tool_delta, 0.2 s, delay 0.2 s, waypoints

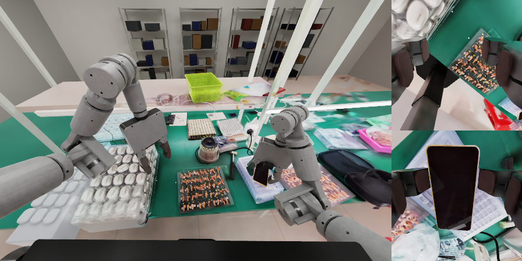R 379 707 394, 1 100 0, -86 1 51, 68. L -191 540 376, 0 100 1, 70 0 72, 102. Base. Camera 818, 0 65 76, 100 0 0

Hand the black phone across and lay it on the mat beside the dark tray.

R534549473500500479481 L470546512502491490500 B500500500
